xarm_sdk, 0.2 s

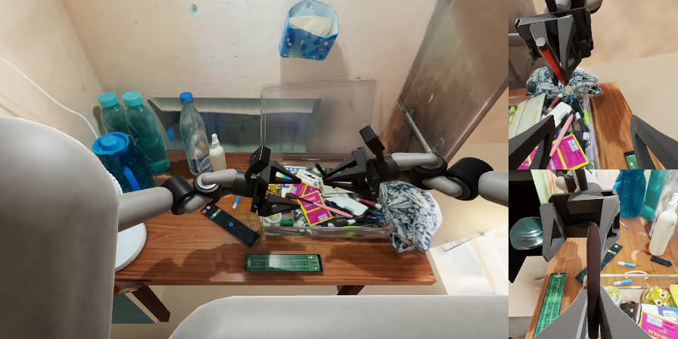R 436 -106 206, -1 96 -29, 100 -1 -4, 9. L 411 -32 191, -14 -98 -11, -98 15 -9, 63. Base. Camera 65 61 619, 70 -1 -72, -1 -100 0
right.set_servo_cartesian([436.3, -105.5, 206.1, -172.0, -73.2, 82.0])
right.set_gripper_position(84)
left.set_servo_cartesian([411.1, -31.6, 191.4, -139.8, -81.6, -138.7])
left.set_gripper_position(599)
base.move(0.0, 0.0, 0.0)

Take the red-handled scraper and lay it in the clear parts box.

right.set_servo_cartesian([442.2, -109.3, 232.7, -180.1, -59.8, 89.7])
right.set_gripper_position(0)
left.set_servo_cartesian([410.0, -17.2, 183.0, -158.8, -69.2, -123.9])
left.set_gripper_position(603)
base.move(0.0, 0.0, 0.1)
